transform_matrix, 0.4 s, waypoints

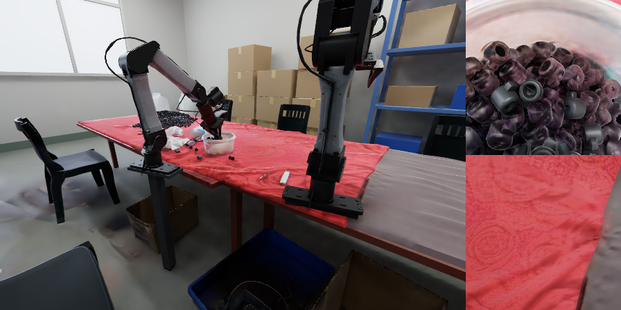R 283 -349 322, 48 -2 -88, 0 -100 3, 98. L 316 185 85, 52 -8 -85, -18 -98 -1, 13. Camera -543 -280 331, 86 38 -34, 41 -91 -1
right matrix: 0.876 0.001 0.483 0.283 0.014 -1.000 -0.024 -0.349 0.483 0.027 -0.875 0.322; gripper: 0.098
left matrix: 0.835 -0.182 0.520 0.316 -0.162 -0.983 -0.085 0.185 0.526 -0.013 -0.850 0.085; gripper: 0.013

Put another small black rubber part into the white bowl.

left matrix: 0.805 -0.224 0.550 0.326 -0.185 -0.975 -0.127 0.179 0.564 0.000 -0.826 0.072; gripper: 0.028
